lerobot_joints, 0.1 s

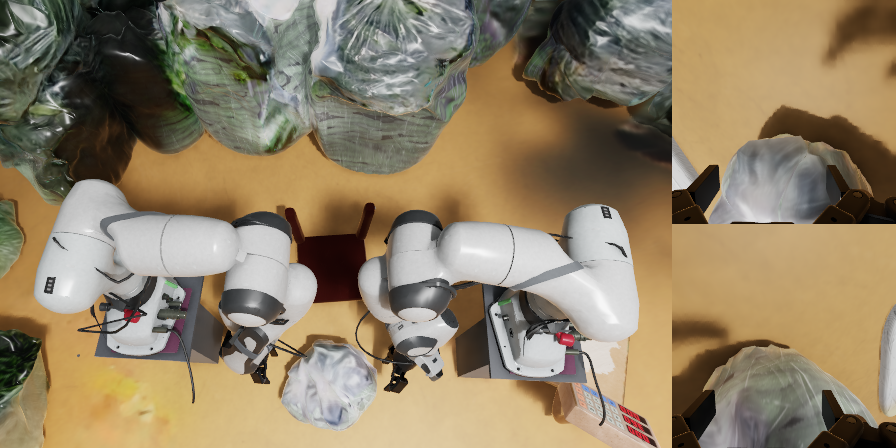R joints 87 81 8 -118 158 137 20, -132 -162 162, -37 38 -85, -92 -1 39, 88. L joints -92 79 -6 -118 -152 143 -24, -129 194 166, -38 -24 -89, 92 -13 -36, 88. Camera -290 -3 1648, 41 1 -91, 5 -100 1
{"right_j1.pos": 87.1, "right_j2.pos": 80.9, "right_j3.pos": 7.9, "right_j4.pos": -117.5, "right_j5.pos": 158.0, "right_j6.pos": 136.7, "right_j7.pos": 19.6, "right_grip.pos": 99, "left_j1.pos": -92.3, "left_j2.pos": 79.1, "left_j3.pos": -5.9, "left_j4.pos": -118.1, "left_j5.pos": -152.1, "left_j6.pos": 143.4, "left_j7.pos": -23.7, "left_grip.pos": 100}

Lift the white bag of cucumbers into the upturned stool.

{"right_j1.pos": 87.8, "right_j2.pos": 80.8, "right_j3.pos": 7.4, "right_j4.pos": -117.7, "right_j5.pos": 158.3, "right_j6.pos": 137.1, "right_j7.pos": 18.3, "right_grip.pos": 100, "left_j1.pos": -94.6, "left_j2.pos": 81.9, "left_j3.pos": -4.5, "left_j4.pos": -116.0, "left_j5.pos": -155.2, "left_j6.pos": 141.1, "left_j7.pos": -20.7, "left_grip.pos": 100}
